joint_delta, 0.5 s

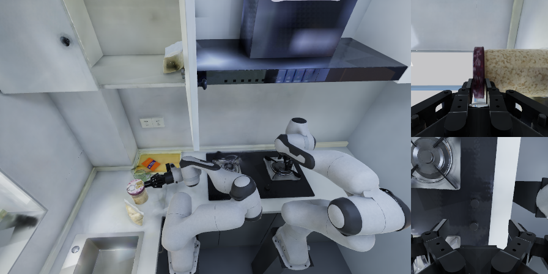R joints 1 -41 0 -155 -1 112 44, 321 -303 294, -2 -1 -100, -100 -4 2, 85. L joints 82 -70 -105 -159 14 127 -77, 276 514 213, -30 95 0, 1 1 -100, 17. Camera -384 201 1193, 73 -4 -68, -5 -100 0

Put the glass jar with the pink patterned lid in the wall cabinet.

L353472746463604475647483
